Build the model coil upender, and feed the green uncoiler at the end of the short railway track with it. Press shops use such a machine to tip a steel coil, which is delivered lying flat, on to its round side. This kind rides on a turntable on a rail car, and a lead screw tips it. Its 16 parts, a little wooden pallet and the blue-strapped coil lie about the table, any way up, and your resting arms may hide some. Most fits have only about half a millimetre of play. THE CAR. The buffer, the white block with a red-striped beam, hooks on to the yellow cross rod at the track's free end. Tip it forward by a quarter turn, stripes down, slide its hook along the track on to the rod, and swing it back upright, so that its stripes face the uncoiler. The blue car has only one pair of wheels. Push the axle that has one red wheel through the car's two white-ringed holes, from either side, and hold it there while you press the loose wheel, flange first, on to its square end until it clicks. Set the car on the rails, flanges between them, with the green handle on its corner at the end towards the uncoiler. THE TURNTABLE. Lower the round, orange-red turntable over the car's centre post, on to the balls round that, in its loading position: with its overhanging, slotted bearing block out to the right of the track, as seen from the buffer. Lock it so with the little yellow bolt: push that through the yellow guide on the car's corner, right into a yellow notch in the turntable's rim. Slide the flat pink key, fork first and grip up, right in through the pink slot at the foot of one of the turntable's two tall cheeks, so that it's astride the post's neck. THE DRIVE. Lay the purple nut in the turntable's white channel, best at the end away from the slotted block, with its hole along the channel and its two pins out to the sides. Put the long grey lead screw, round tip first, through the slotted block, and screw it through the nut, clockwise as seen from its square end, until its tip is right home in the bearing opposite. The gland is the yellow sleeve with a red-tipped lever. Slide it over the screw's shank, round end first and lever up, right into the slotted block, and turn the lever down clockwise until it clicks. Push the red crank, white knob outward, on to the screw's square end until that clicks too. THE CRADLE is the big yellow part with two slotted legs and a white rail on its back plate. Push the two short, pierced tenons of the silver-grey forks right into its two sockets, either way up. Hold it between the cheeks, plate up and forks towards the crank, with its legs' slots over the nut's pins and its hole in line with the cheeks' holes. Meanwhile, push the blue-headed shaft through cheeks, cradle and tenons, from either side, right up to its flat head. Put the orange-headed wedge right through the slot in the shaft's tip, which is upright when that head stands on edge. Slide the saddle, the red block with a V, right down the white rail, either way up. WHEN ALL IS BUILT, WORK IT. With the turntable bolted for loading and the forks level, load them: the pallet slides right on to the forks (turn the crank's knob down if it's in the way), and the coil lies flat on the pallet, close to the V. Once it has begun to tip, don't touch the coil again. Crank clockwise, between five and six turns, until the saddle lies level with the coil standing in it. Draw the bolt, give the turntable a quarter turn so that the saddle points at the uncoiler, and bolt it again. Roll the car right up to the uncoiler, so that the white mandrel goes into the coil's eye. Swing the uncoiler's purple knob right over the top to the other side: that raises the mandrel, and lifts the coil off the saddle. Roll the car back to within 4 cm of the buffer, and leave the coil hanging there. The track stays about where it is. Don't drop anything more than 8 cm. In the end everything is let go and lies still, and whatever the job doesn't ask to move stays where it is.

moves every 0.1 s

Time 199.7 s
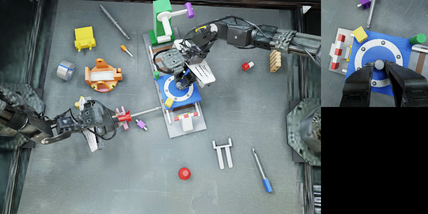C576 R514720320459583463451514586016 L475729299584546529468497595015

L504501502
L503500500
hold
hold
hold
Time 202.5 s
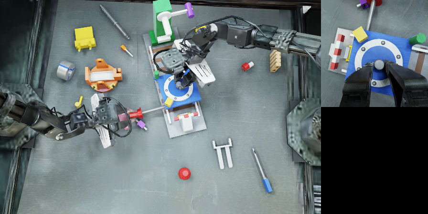C576 R514720320459583463451514586016 L483729301582548530469494595015

L509499502
L508499502
L508499503
L508499502
L508498502
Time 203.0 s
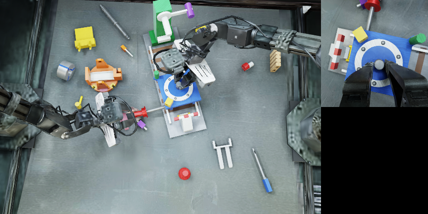C576 R514720320459583463451514586016 L487729302582548530469494595015

L508499502
L509499503
L508499502
L508499502
L508500502
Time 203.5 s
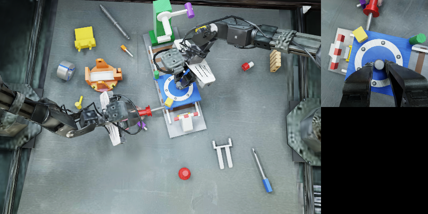C576 R514720320459583463451514586016 L490729303582548530469494595015

L507500503
L508499502
L508500502
L508499502
L507500503
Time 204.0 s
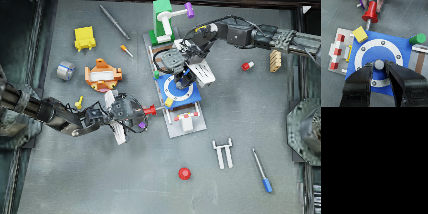C576 R514720320459583463451514586016 L493729304582548530469494595015

L508499502
L508499502
L508499502
R501501499 L509499502
L508498502
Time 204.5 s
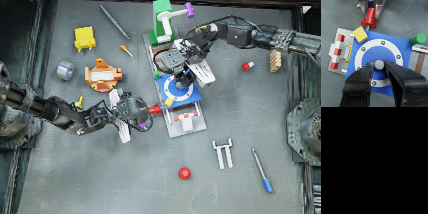C576 R514720320459583463451514586016 L496729305582548530469494595015

L508499502
L508499502
L507499502
L508499502499500500490
L509499502
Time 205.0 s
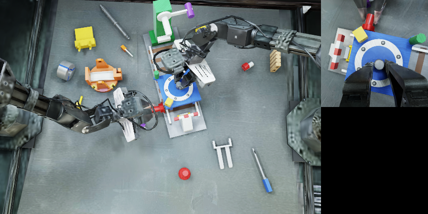C576 R514720320459583463451514586016 L499729306582548530469495595015

L508499502
L508499502
L508499502
L508499501
L508498501
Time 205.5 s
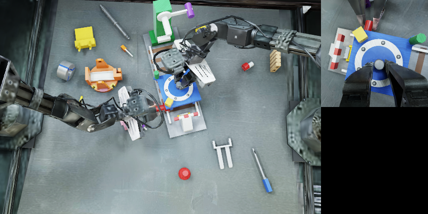C576 R514720320459583463450514586016 L503729307582549530469495595015

L500500500
L500500500
hold
hold
L501498499
L502496499
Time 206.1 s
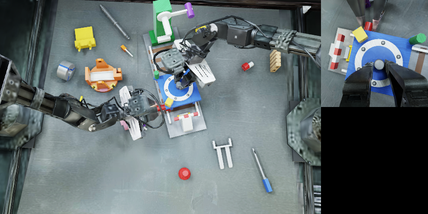C576 R514720320459583463450514586016 L503729307582549530469494595015

R500500500 L503495500500500499490
R500499500 L504493500
R501499500500500499519 L503494499
R500499500500501499519 L503493499
R500499500500500500515 L503493499
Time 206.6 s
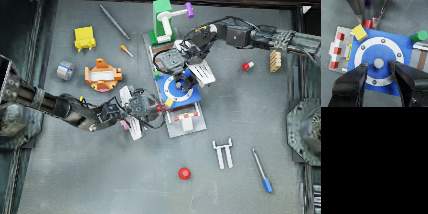C576 R515721320461584463452515586033 L503730307582549529469494595015

R498496500 L503492500
R498495500 L504492500
R498495500 L503493499
R498495500 L503492500
R498495500 L503492500
R498495500 L503493500
R498495500 L504492500
R498495500 L503492500
R498496500 L503493500
R498496500 L503492500
R498496501 L503492500
R498496500 L504492500
R499497500 L504492499
R499497500 L503492500
R499497501 L503493500
R499496500 L503492500
R499496501 L504492500
R499497500 L504492500
R499497501 L503493500
R499497500 L504492500
R499497500 L503492500
R499497500 L504492500
R499497500 L503493500
R499496501 L504492500
R499496501 L504492500
R499497500 L503492500
R499497501 L503492500
R499497501 L503492500
R498496500 L503492500
R504485503501499501500 L504492500
R511474505501497500500 L503493499
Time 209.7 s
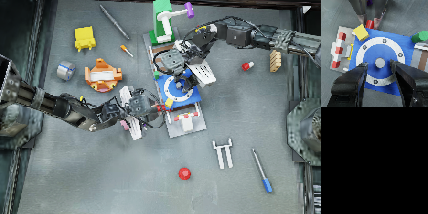C576 R516719320461584462450516585033 L503730307582549529469494595015

R516466499503494498507 L503493500
R518464494503493497507 L503493500
R520467483505490496500 L503492500
R521472475505488494500 L503491500
R516480476505489495500 L502494500
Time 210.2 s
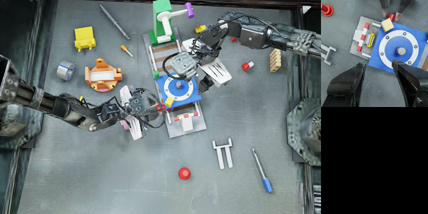C576 R524708314473588461441517579040 L503729307582549530469495595015

R517484474506488494500 L502493500
R520486473507487492500 L502494499
R516488477506489494500 L502494499
R513493478507488493500 L502494500
R512497477509487492500 L502493500
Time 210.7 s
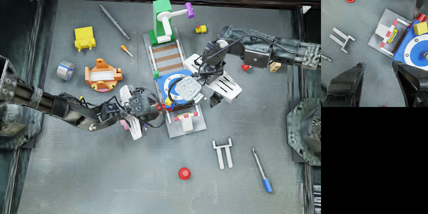C576 R532705304491593466430519569040 L503728307582549530469495595015

R509500473511484490500 L502494500
R504501473512483491500 L502495499
R501504475513483491500 L502495499
R500506476513484492500 L502495499
R499505477514484493500 L502495499
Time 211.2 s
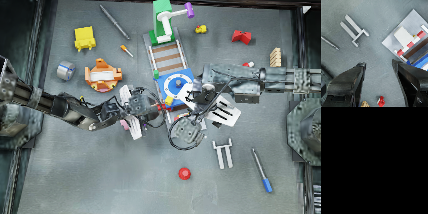C576 R534707292512598483418519553040 L503727307582549530469495595015

R499505477515484493500 L502496499
R498503476516484495500 L502496499
R498502476516484495500 L502496499
R497500476516485497500 L502496499
R497500476517485498500 L502496499
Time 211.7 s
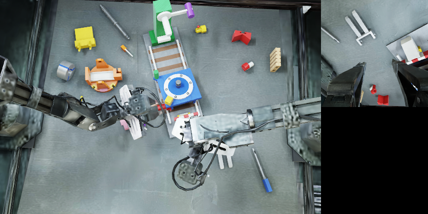C576 R535709281522597509409517537040 L503727307582549530469495595015

R495498475517485500500 L502496500
R493498473518485500500 L502496499
R488501470518485502500 L502497499
R484504469518485503500 L502497499
R479507467516487505500 L502497499
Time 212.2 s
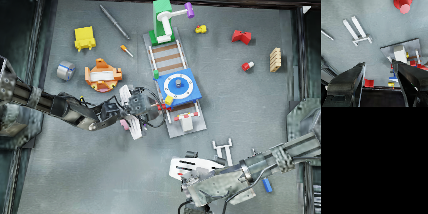C576 R531710268517591538402510519040 L504727307582549530469495595015

R476509467514489505500 L501498499
R479509473512491505500 L502498500
R481510476510492505500 L502498500
R484511480509493505500 L502498500
R486510482507494505500 L502498499
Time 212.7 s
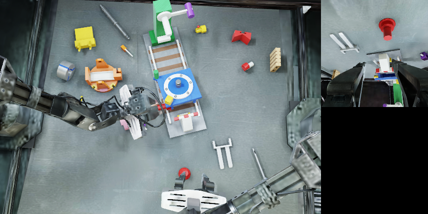C576 R524717258507584554400504508040 L504727307582549530469495595015

R487507484506495505500 L501498499
R490503490504497503500 L501498500
R492503494503498503500 L501498499
R493504497502498503500 L501498500
R494505498502498503500 L502498500
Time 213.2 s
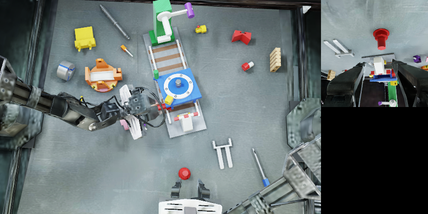C576 R521721255504581558400502504040 L504727307582549530469495595015

R495505496502498503500 L501498500
R495505497502498503500
R495504497502498503500
R495504497502498503500
R496501498
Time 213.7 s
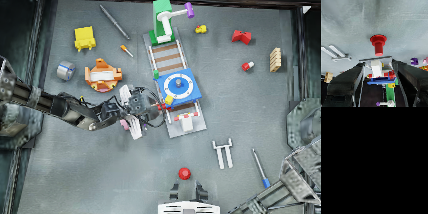C576 R520724254501580560400500503040 L504727307582548530469495595015

R497499498 L502498500
R498497499
R498497499
R498497499
R499498499
R499498499
R499497500
R499497499
R499497500
R499498499
R499498500
R498497500
R499497500
R499498500
R499497499
R499498499
R499497500
R499498500
R499497500
R498497499
R498497500
R499497499
R499497500
R500497500
R499497500
R499497499
R499497500
R499497500
R499498499
R499497500
R499497500
R499497499
R499497499
R499497500
R499497499
R499497499
R499497499
R499497499
R498497499
R498498500
R499498500
R499497500
R499498499
R499497500
R499497500
R499498500
R499498500
R499497499
R499497500
R499497500
R499498499
R499503504500499501500
